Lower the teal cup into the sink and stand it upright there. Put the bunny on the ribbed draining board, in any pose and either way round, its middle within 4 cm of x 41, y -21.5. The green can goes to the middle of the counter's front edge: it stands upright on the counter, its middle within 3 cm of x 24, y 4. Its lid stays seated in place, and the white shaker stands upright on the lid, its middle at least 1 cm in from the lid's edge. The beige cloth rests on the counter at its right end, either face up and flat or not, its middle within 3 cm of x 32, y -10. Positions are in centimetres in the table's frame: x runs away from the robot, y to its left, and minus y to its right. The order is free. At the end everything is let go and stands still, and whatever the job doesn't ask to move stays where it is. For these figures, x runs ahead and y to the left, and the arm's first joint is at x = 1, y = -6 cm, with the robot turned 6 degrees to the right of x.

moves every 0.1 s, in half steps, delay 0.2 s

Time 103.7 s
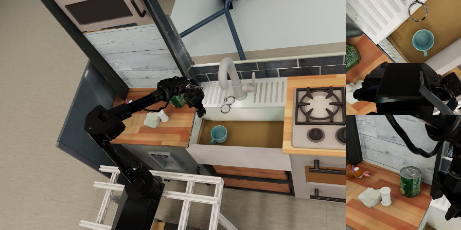C550 R441695392493599510444488582048

R438492528494502499500
R426490536495500497500
R444490526495494497500
R445494524495494497500
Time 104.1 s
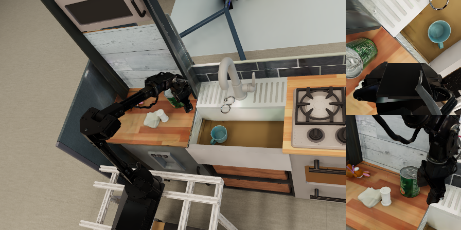C550 R432694398494599509449489585048

R438492528497502497500
R426490534497500497500
R445492524497494497500
R445492524497494497500
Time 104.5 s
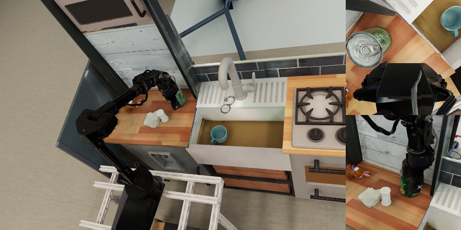C550 R421694402495600506453492588048

R439492531497502497500
R427490538497500495500
R444492526499496496500
R443498523497494497500
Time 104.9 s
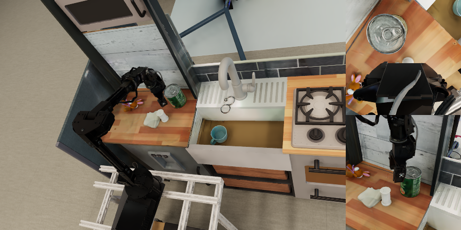C550 R410690408496600507457492590048

R438494528495500497500
R428492534495500495500
R445496522
R445498522497496497500
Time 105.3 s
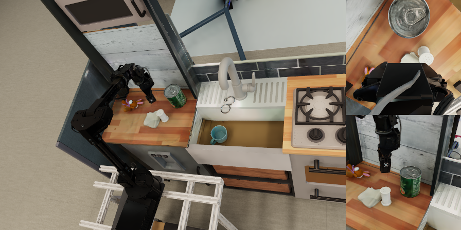C550 R400689414497600505460494591048

R438496526497502497500
R426496534497502495500
R446498520497498495500
R448508520497496495500
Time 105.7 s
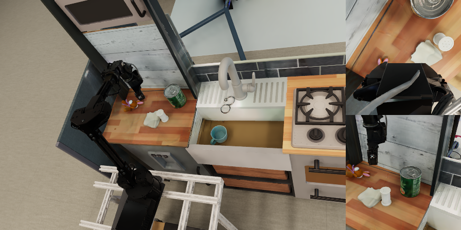C550 R389688419498600504464495593048

R441518525495502495500
R436522528495502497500
R451520517
R469526509497498495500
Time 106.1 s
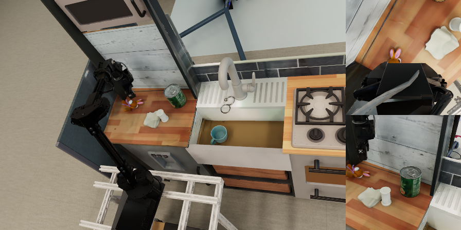C550 R379691424499600503467497594048

R481532504
R483532502499500498500
R487528503
R489524502499500496500
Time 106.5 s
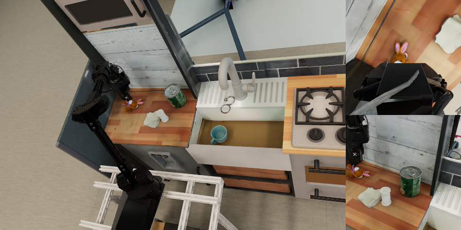C550 R375696426499600501468498595048

R490520500
R490516500
R492514500499498498500
R491514502
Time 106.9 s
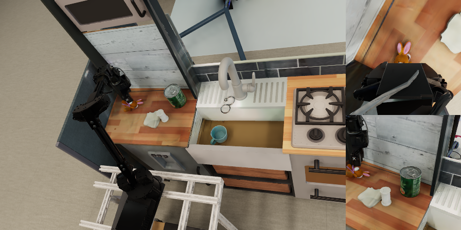C550 R374700427499600501469499595048

R493516502499500498500
R494510501
R494502501
R492498500
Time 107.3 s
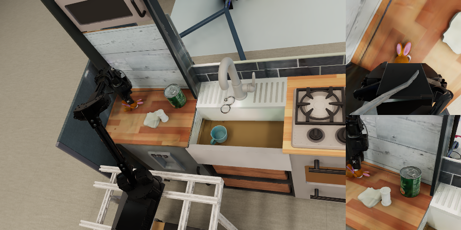C550 R373703427500600499470501596048

R494496501
R494498501
R496498501
hold
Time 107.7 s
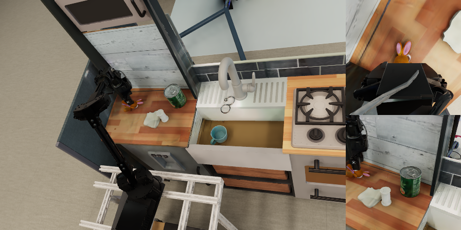C550 R373703427500600499470501595048

hold
hold
R500530502
R500560502
R501574494
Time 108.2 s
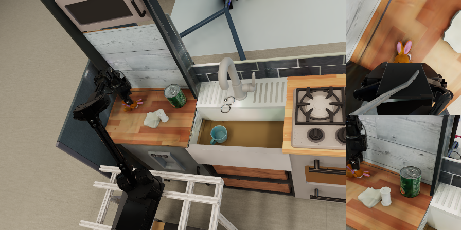C550 R372703428500600502470498595048

R502556490
R502528490494500499494
R501508494498500500494
R501504496498500500487
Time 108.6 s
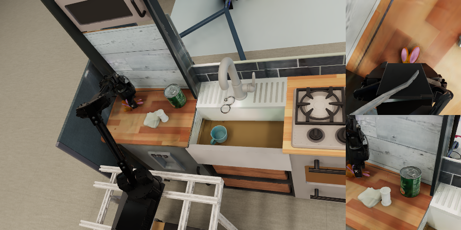C550 R372713429500600502469498595047

R501504494498500500487
R499504494498500500487
R501504494498500500487
R501504496498500500487
